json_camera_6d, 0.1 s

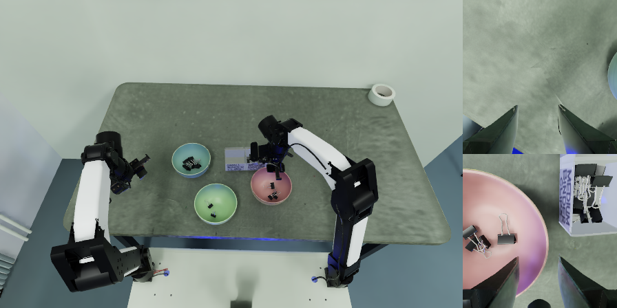R 149 42 966, -2 45 89, 0 -89 45, 33. L -310 90 854, 0 35 94, 76 -61 23, 35. Camera 922, 1 -56 -83
{"right": {"position": [0.149, 0.042, 0.966], "rotation": [-1.000, -0.012, -0.013, 0.004, -0.891, 0.455], "gripper": 0.033}, "left": {"position": [-0.310, 0.090, 0.854], "rotation": [-0.652, -0.710, 0.266, 0.758, -0.610, 0.230], "gripper": 0.035}}

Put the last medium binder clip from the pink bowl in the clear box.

{"right": {"position": [0.155, 0.059, 0.954], "rotation": [-0.999, 0.031, -0.041, -0.047, -0.886, 0.462], "gripper": 0.036}, "left": {"position": [-0.310, 0.090, 0.854], "rotation": [-0.650, -0.712, 0.266, 0.760, -0.609, 0.228], "gripper": 0.034}}
